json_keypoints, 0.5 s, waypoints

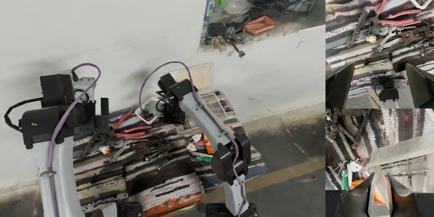R 354 -11 122, -4 20 -98, 100 -1 -5, 20. L 275 273 308, 48 1 -87, -2 -100 -2, 87. Camera 50 38 875, 44 1 -90, 0 -100 -1
{"right": {"points": [359.5, -35.1, 239.8, 334.4, -10.4, 123.3, 374.0, -10.9, 121.5]}, "left": {"points": [216.6, 271.9, 412.9, 273.8, 219.0, 307.0, 275.8, 326.0, 308.8]}}

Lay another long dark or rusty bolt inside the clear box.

{"right": {"points": [265.6, 62.1, 221.2, 260.2, 97.1, 104.9, 295.2, 78.0, 104.3]}, "left": {"points": [216.5, 271.8, 412.9, 273.7, 218.9, 307.1, 275.8, 325.9, 308.9]}}
